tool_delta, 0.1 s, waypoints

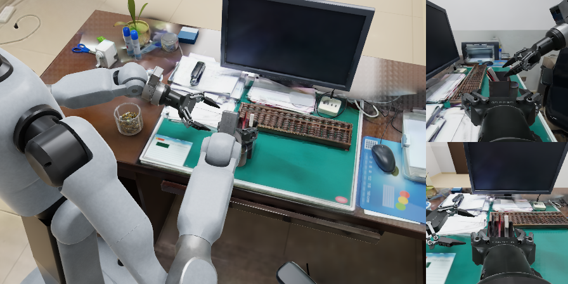R 81 961 867, 25 56 79, 95 0 -30, 77. L 1 977 912, 91 31 -29, -30 0 -95, 102. Camera 1110, -1 77 64, 100 1 0

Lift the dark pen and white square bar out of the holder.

R518499548500500500499 L500500499500500500500
